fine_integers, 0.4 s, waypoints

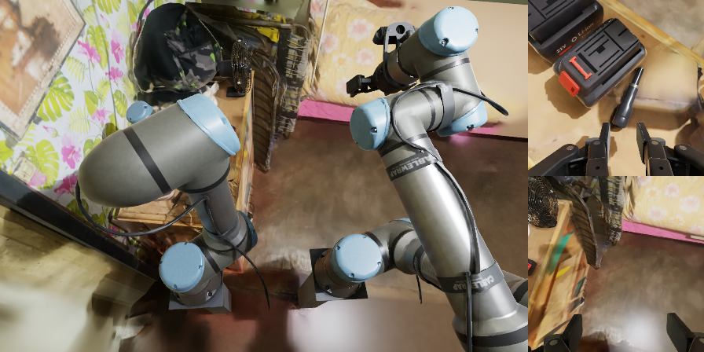R 375 -276 429, 48 2 -88, 3 -100 -1, 87. L 438 254 52, 9 -34 -94, -89 -46 9, 31. Camera -169 31 988, 48 -3 -87, -5 -100 1
37488,-27566,42909,-30297,-425,-7675,8703,43759,25409,5220,24566,-14706,3702,3144

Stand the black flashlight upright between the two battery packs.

37488,-27566,42911,-30297,-425,-7675,8702,44058,24961,5048,19968,-18689,5315,3200
